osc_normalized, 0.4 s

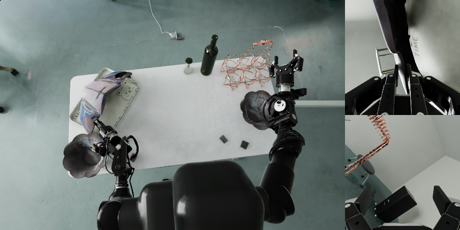R 620 -518 289, 97 -19 14, -22 -53 82, 87. L 428 438 100, 70 62 -36, -30 -20 -93, 18. Camera 74 49 1166, 31 -1 -95, -8 -100 -1

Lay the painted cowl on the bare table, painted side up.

[0.000, 0.000, 0.000, 0.000, 0.000, 0.000, -1.00, 0.030, 0.002, 0.012, 0.000, 0.000, 0.000, 1.00]
